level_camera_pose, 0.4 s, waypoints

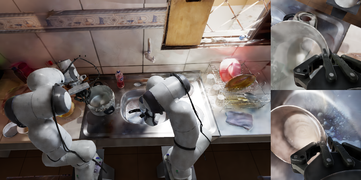R 71 1228 512, 10 99 10, -70 14 -70, 16. L -379 1011 518, 28 86 -44, -87 4 -49, 8. Camera 1152, -2 85 53, 100 2 0
R518807378510599510430514430016 L405753380528586456413504451008

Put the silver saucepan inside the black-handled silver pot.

R517809379511599511430516430000 L407753379530585457413505450000
